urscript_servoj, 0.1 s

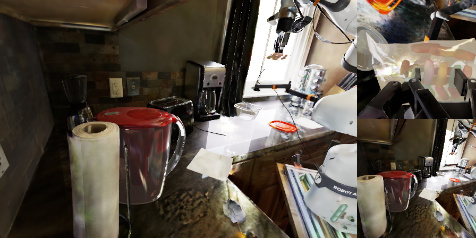R joints -122 55 111 -64 -48 52 -45, 493 196 429, -25 0 -97, -95 -18 24, 48. Camera -614 356 425, 88 30 -37, 35 -94 5
servoj([-2.1342, 0.9519, 1.9305, -1.1230, -0.8291, 0.9003, -0.7924])
rq_move(115)

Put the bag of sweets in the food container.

servoj([-2.0908, 0.9909, 1.7884, -1.0596, -0.8792, 1.0382, -0.6495])
rq_move(231)
